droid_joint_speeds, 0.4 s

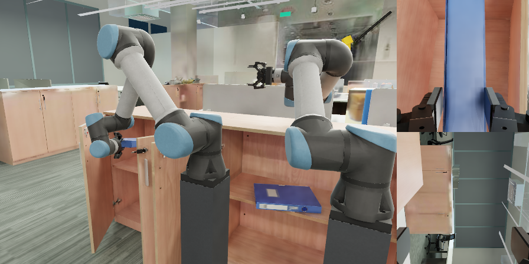R joints -162 -39 66 -207 -22 -90, 622 334 663, 7 100 0, 0 0 100, 85. L joints -95 -48 106 -40 -216 106, 117 835 306, 86 48 -19, 17 10 98, 35. Camera -803 -215 678, 83 51 -22, 53 -85 0

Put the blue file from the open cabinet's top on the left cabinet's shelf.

[0.00, 0.00, 0.00, 0.00, 0.00, 0.00, 0.00, -0.48, 0.80, -0.70, -0.48, -0.37, -0.31, 1.00]
